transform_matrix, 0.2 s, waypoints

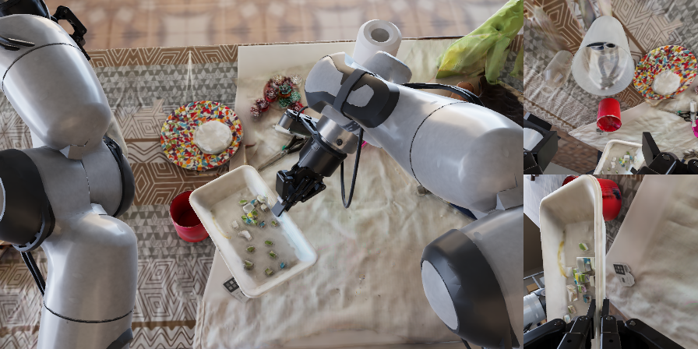R 385 -12 174, -46 56 -68, 20 -68 -70, 8. L 614 380 324, -31 -35 -88, 73 -68 1, 88. Camera -16 44 1112, 45 -2 -89, -5 -100 0
right matrix: 0.863 0.199 -0.464 0.385 0.461 -0.684 0.565 -0.012 -0.205 -0.702 -0.682 0.174; gripper: 0.008
left matrix: 0.607 0.730 -0.313 0.614 0.641 -0.683 -0.350 0.380 -0.470 0.012 -0.883 0.324; gripper: 0.088

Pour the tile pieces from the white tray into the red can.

right matrix: 0.859 0.200 -0.470 0.385 0.466 -0.687 0.558 -0.013 -0.211 -0.698 -0.684 0.173; gripper: 0.000
left matrix: 0.607 0.730 -0.314 0.614 0.642 -0.683 -0.349 0.380 -0.469 0.010 -0.883 0.324
